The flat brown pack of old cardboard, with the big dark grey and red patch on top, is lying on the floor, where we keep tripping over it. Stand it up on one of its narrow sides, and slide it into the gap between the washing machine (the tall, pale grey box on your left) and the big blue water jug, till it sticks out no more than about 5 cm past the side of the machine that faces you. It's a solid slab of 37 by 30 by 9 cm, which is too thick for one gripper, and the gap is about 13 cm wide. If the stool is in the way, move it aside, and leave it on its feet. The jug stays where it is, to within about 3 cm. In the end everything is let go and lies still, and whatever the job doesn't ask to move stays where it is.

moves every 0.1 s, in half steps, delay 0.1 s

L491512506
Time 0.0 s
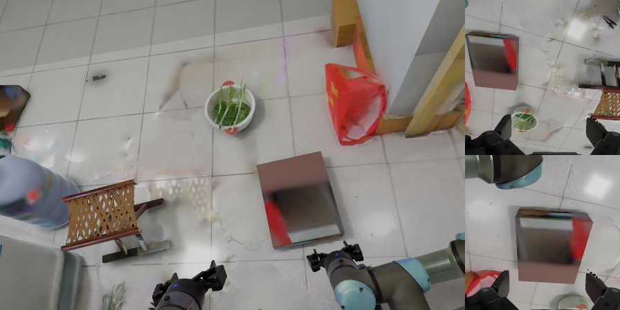C565 R522774287493588547402503479087 L441697267489588547403501474087

L481526509
L465552520502498502500
L452568526505498503500
L435594535507498503500
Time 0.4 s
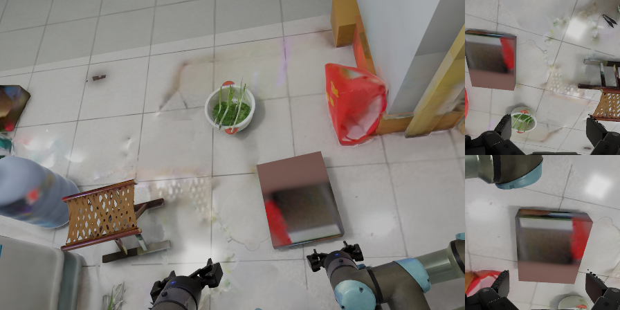C565 R522774287493588547402503479087 L434707271487587548404501473087

L425606539509500505500
L422616542509500505500
L422616542511500504500
L422616540511498504500
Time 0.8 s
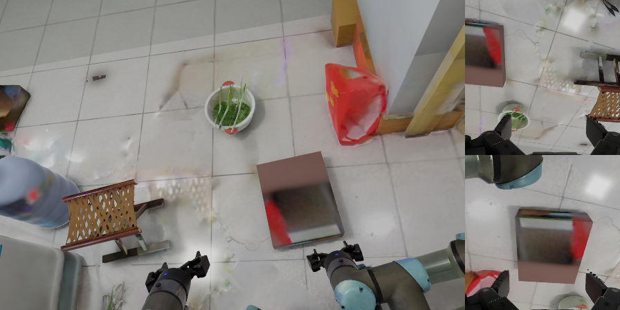C565 R522774287493588547402503479087 L421726278485584552404500473087

L421616538511498504500
L423616535511500504495
L421618534511500504495
L420618530511500504494
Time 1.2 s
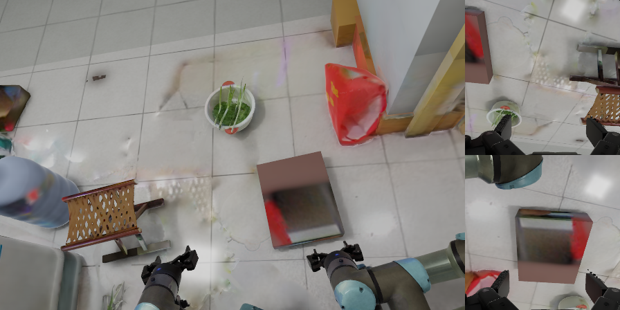C565 R522774287493588547402503479087 L405750285483579559404499473082

L418618530511500504500
L417618526512500502500
L417618526512500502500
L417618522512500502500
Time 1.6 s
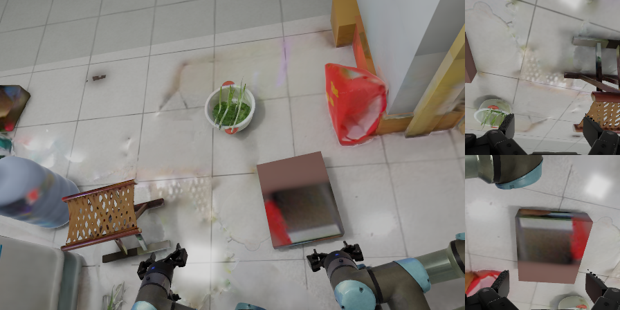C565 R522774287493588547402503479087 L390772290481574564404499472081

L416618520511502502500
L414618519512502502500
L414620517512502502500
L416620516514502502500
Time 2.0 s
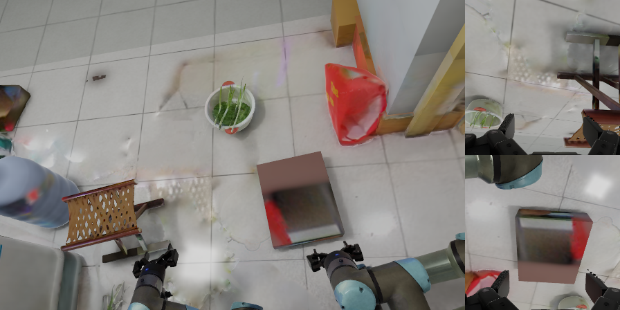C565 R522774287493588547402503479087 L376791293481569570404500473081

L416620516514502502500
L414616519519504503495
L414614521519504503495
L415602526521504505500
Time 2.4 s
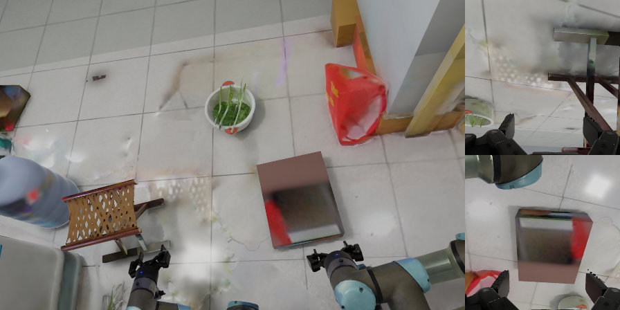C565 R522774287493588547402503479087 L360812296481561577403501476077

L416594532521504505500
L414578541523504506500
L411570550523506504500
L410550558523506506500
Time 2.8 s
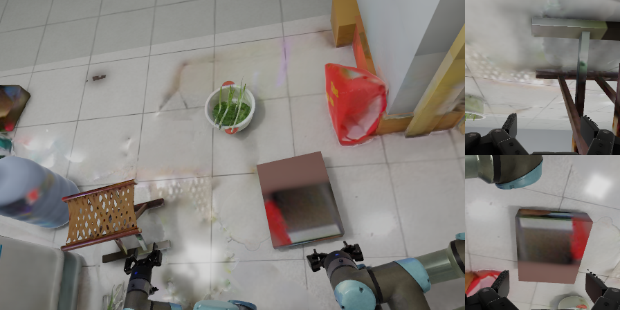C565 R522774287493588547402503479087 L344828303481549585402500478076

L415540563523506504500
L429522559519504505500
L438514553517504503500
L458502540512502502500
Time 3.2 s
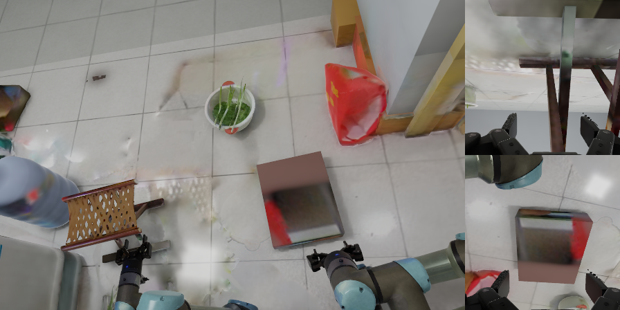C565 R522774287493588547402503479087 L329833315483536592402500481076

L468500530510502500500
L487498516
L493500507
hold
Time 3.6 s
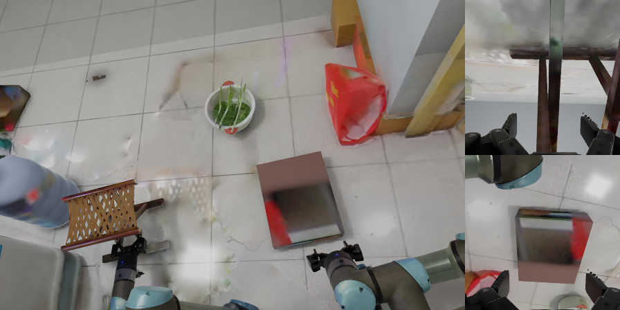C565 R522774287493588547402503479087 L326833318483533593402500482076

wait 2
L497506517
L491512532
L487520553
L486522559
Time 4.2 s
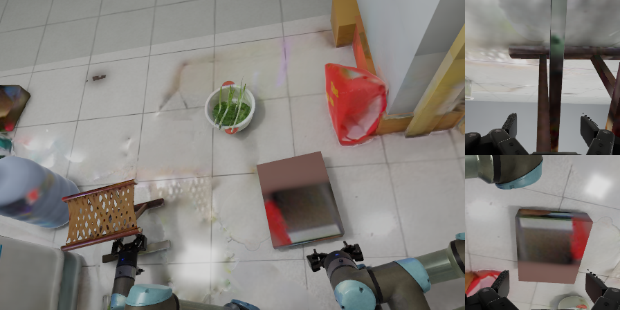C565 R522774287493588547402503479087 L325834322483533593402500482076

L486522559500498500500
L487518553
L490514538
L494510527
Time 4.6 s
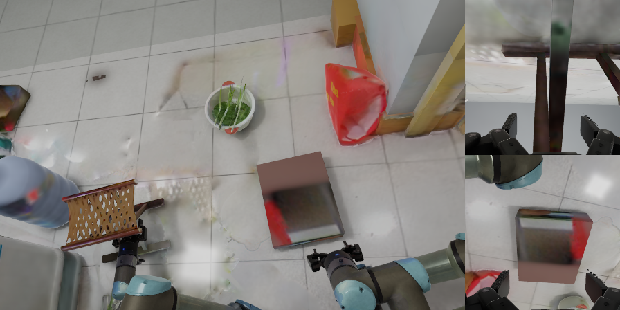C565 R522774287493588547402503479087 L322838332482533593402500481076

L498506512500500500460
L499502506500500500460
L500500500500498500460
L500500500500498500460
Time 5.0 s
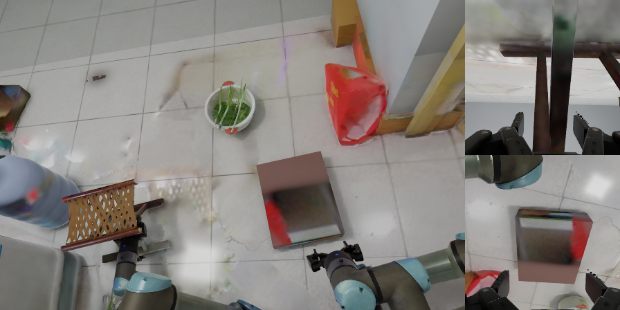C565 R522774287493588547402503479087 L322838334482533593402500481046

L500500500500500500460
L500500500500500500464
L500500500500500500464
L500500500500500500464
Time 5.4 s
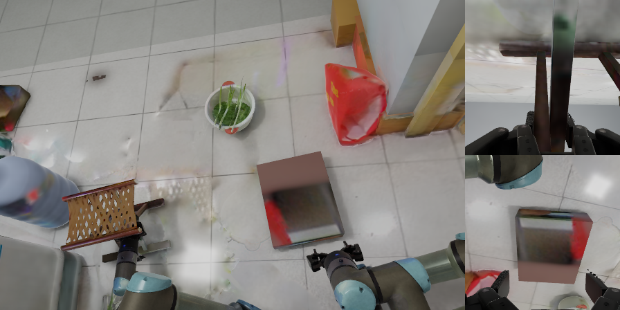C565 R522774287493588547402503479087 L322838334482532593402500481036

hold
hold
hold
hold
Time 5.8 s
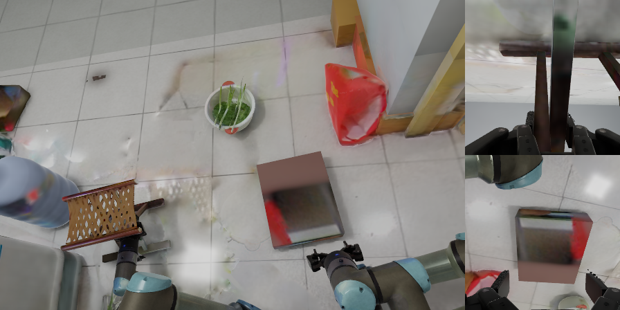C565 R522774287493588547402503479087 L322838334482532593402500481036

L498492500
L498484500
L498472500
L498464500
L498472500
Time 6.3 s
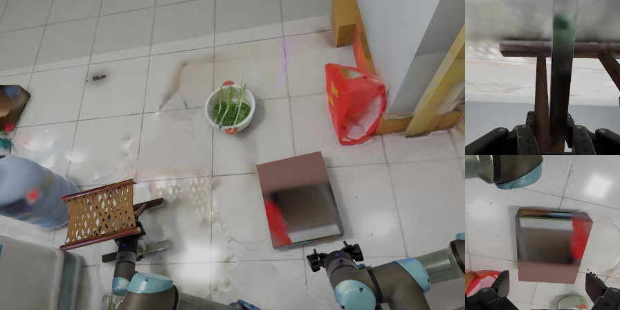C565 R522774287493588547402503479087 L322835334483533593402501481036

L500484500
L500492500
L500492500
L498494500
L498494500
L500494500
L500496500
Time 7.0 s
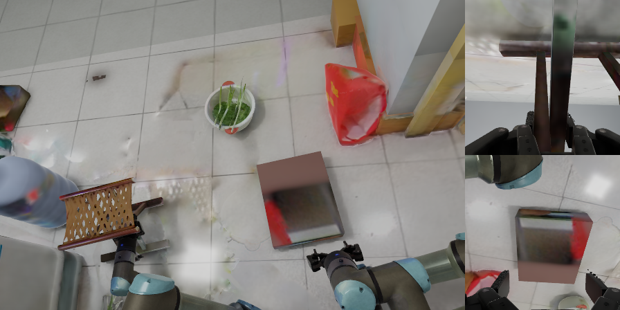C565 R522774287493588547402503479087 L322834334482533593402501481036

hold
hold
hold
R493506497502504498500 L498498512
R487512496502506498500 L496496527
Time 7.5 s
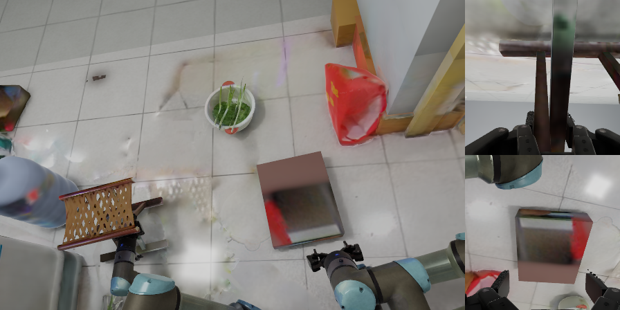C565 R522774287493588547402503480087 L322833334482532593402500481036

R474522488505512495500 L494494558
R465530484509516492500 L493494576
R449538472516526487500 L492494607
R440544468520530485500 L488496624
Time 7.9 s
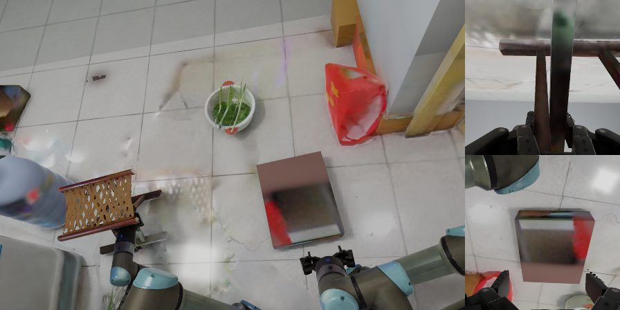C565 R516779284502586552401509490087 L321831347482532593402499481033

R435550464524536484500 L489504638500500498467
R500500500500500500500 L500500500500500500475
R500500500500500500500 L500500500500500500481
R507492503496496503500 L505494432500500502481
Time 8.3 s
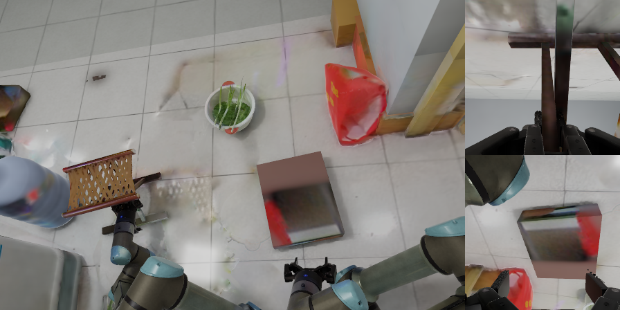C565 R512781282509583555401512497087 L320830351482531593402499481012

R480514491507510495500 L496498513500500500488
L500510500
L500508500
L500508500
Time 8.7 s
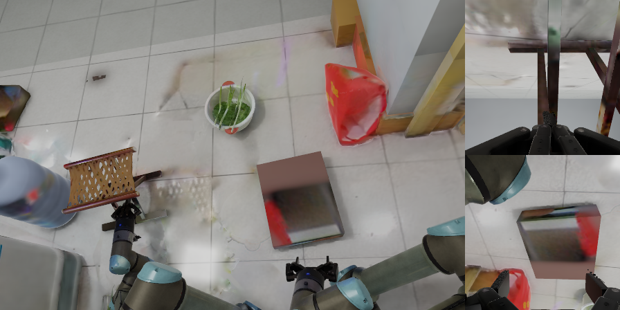C565 R510783281513581557401514502087 L320829353482531593402498481000

L500508500
L500506500
hold
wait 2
L499508506500500498540
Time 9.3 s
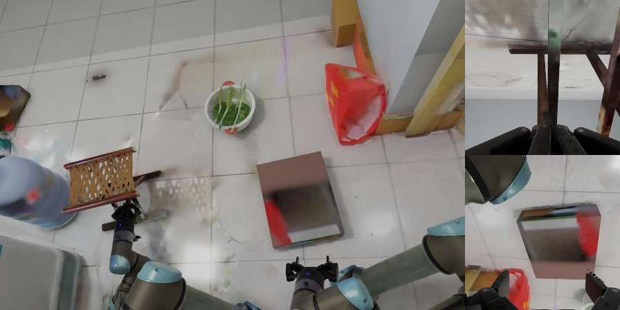C565 R510783281513581557401514502087 L320829353482531593402498481000

L498514511500500498540
L495518517498500498540
L493520519498500498540
L492520524498500498540
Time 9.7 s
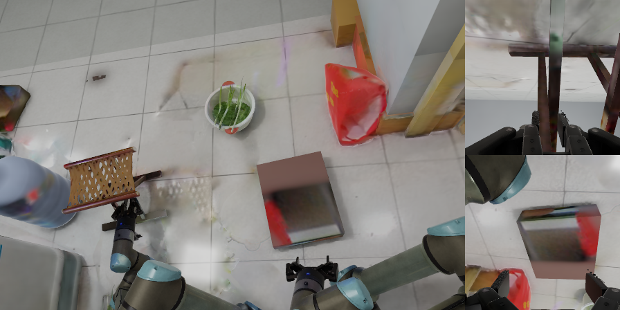C565 R510783281513581557401514502087 L319832356482533593402500481037

L492520524500500498540
L493514519500500498528
L493512521500500498516
L494510525
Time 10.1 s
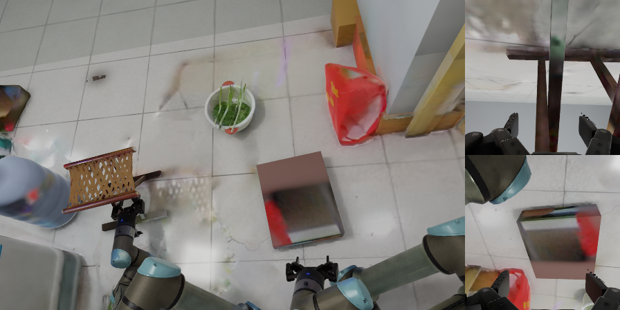C565 R510783281513581557401514502087 L318836359483533593402501481077

L493512530
L494510525
L494510527
L495510529
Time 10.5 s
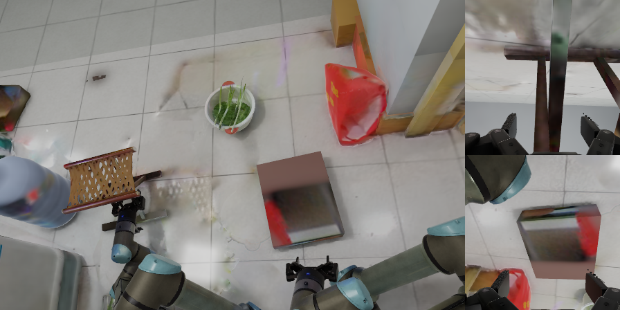C565 R510783281513581557401514502087 L317838364483533593402501481077

L493510532
L495506521
L495504517
L495506517
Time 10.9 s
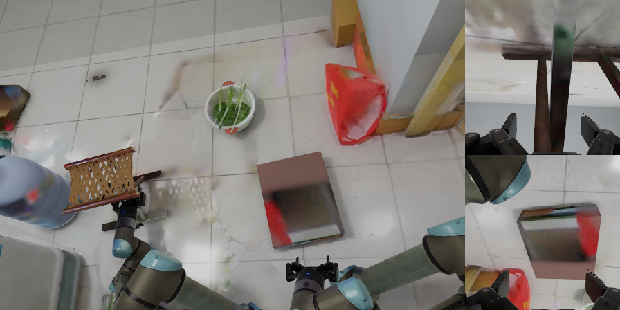C565 R510783281513581557401514502087 L316839369483533593402501481077

R493506495504504499500 L496504515500500500460
R484514490508508497500 L499502506500500500460
R477520486509512494500 L500498500500500500460
R478520488509514494500 L498498500500500500460
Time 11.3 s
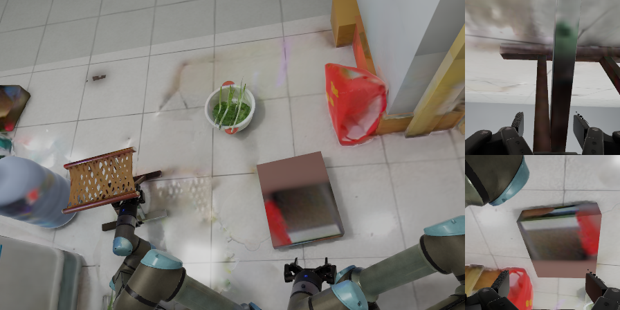C565 R507785280518578560402516508087 L316840371483534593402501481041

R478520488509514494500 L498498500500500500460
R482518489509512494500 L498498500500500500464
R482520489509514494500 L500496500500500502464
R485522492510516496500 L500496500500500502464
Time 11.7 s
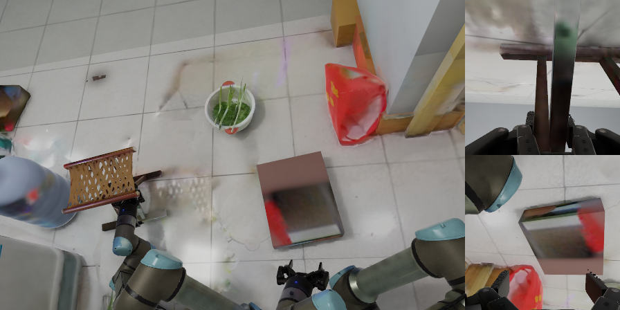C565 R504788278524574562403518516087 L316840371483534593402502481036

R483526493511518496500
R483528495511516496500
R487520494508512497500
R490520502506512497500 L500494502
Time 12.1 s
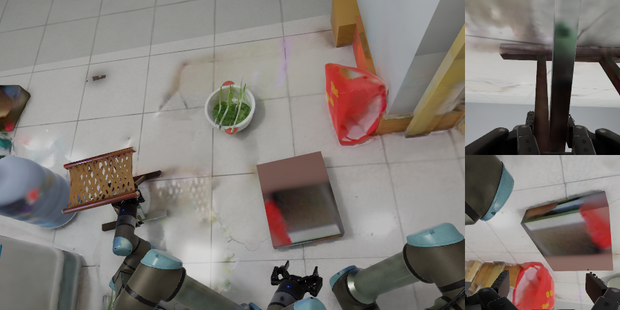C565 R501793277533569565406519527087 L316840371483534593402501481036

R493524505506514497500 L501492504
R491530508506516499500 L499490506
R491530508506516499500 L499490506
R493526505506514499500 L499492504
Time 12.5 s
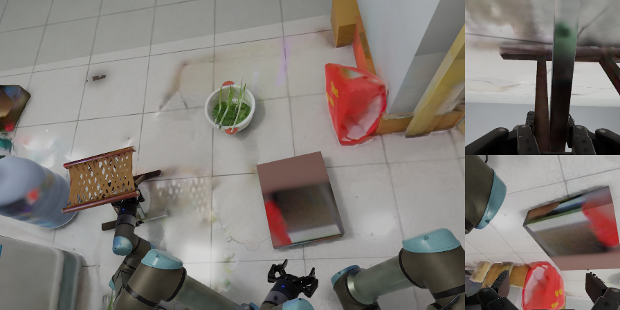C565 R500797278539567564409519536087 L316839371483533593402501481036

R496524511504514499500 L499494508
R500524514502514502500 L498494512
R501526520500514502500 L499494516
R501526520502514500500 L498498514
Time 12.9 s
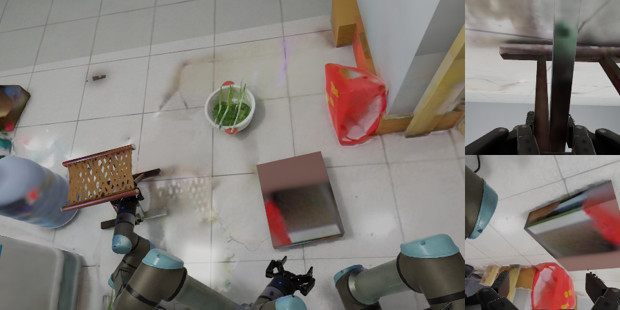C565 R500802281544565561412518544087 L316837373482533593402500481036

R501526520502514500500 L498500514
R503526518502514502500 L498500514
R505524519501514504500 L497500519
R506520521499512504500 L498502523
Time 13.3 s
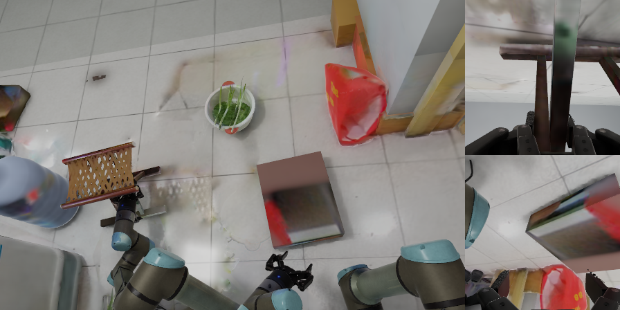C565 R500806285549565558416517552087 L315837376482533593402500481036

R508520525496512503500 L496504525
R508520525496510503500 L498504525
R510522525499512504500 L496504525
R508520523499512504500 L498504527
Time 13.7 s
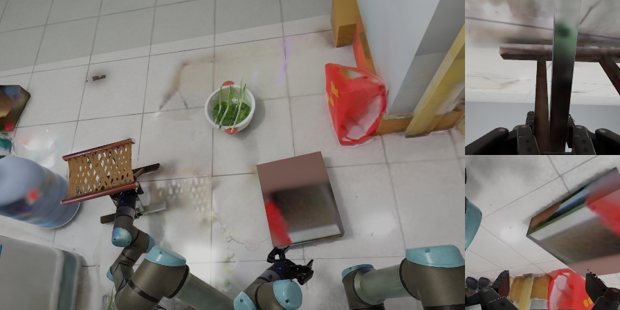C565 R502810290552568552420516559087 L315837381482533593402500481036

R508520521499512504500 L498504525
R508518523499510504500 L498504527
R512516522497510505500 L497504529
R512516524497510505500 L497504531
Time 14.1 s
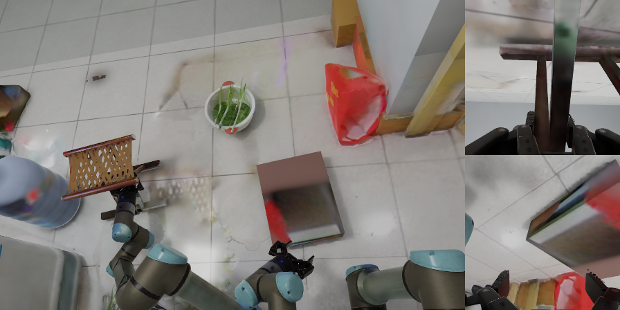C565 R504813293553569549424514563087 L314837385482533593402500481036

R512516524497510505500 L497504531
R512518524497510507500 L497504531
R512516524497510507500 L497504531
R512516524497510505500 L497504531
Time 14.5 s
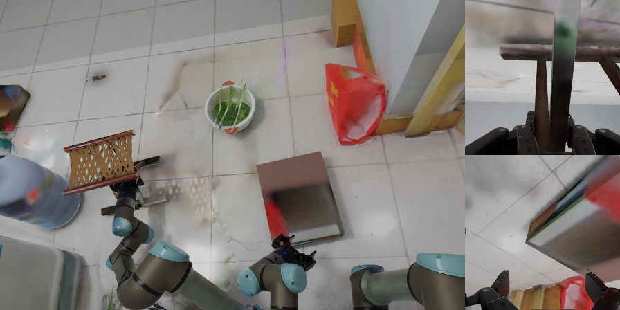C565 R506816298553572544427513568087 L314836390482533593402500481036

R509512517498508502500 L498504523
R511512516499506504500 L498506523
R511512518499508506500 L498506523
R515512526497508507500 L497504531
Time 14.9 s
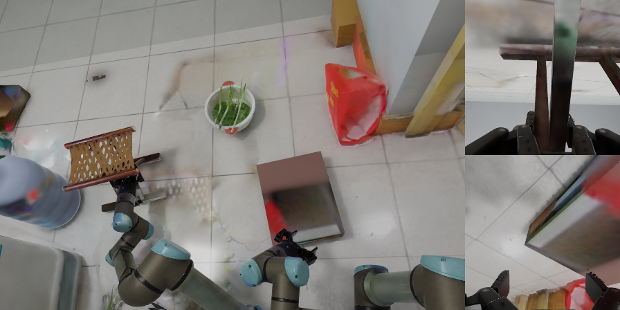C565 R508818302553574541430511571087 L314837395482533593402500481036

R515512526497510507500 L497504531
R514512524497508507500 L497504531
R516514524497510507500 L497506529
R516514524497510507500 L497504529
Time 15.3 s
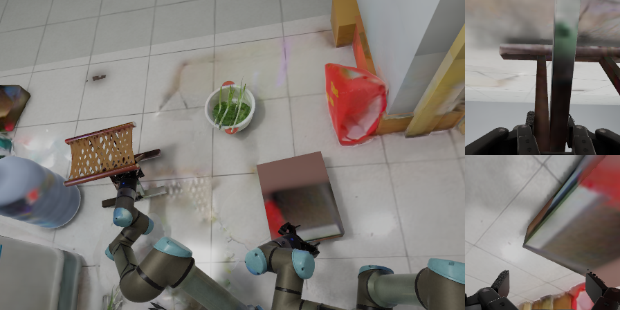C565 R511820306552577536434510575087 L313837400482533593402500481036

R514512520499508504500 L498504525
R511510518499506504500 L498504525
R512510520499506504500 L498504527
R516512526497508507500 L497504531
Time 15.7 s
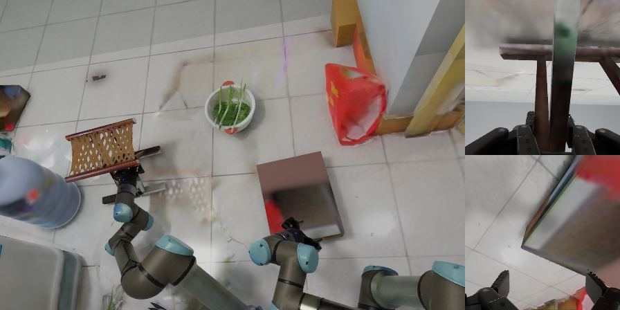C565 R514822310552579533437508578087 L313837405482533593402500481036

R516512526497510507500 L497504531
R516512526497510507500 L497506529
R516512524499508506500 L497504529
R514510524499508508500 L497504529
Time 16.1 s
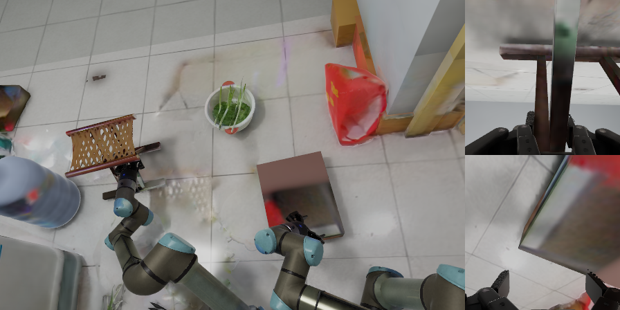C565 R517824316550582529442507581087 L312837411482533593402500481036

R514510520499506506500 L498504527
R514510520497508507500 L498506523
R514510522497506507500 L499506520
R516512524497508507500 L497504521
